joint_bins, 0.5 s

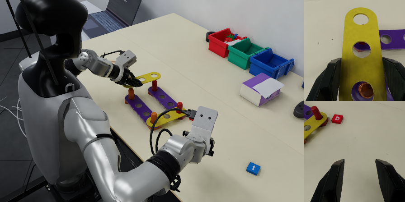R joints 21 -78 -26 -24 72 36 18, 274 -238 117, 71 40 -58, 47 -88 -4, 40. L joints -27 39 -8 -29 -89 62 60, 330 140 79, 78 -10 -61, -13 -99 0, 51. Camera -188 -595 708, 49 61 -63, 78 -63 0

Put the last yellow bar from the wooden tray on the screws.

128 128 128 128 128 128 128 118 127 123 123 128 130 126 133 30
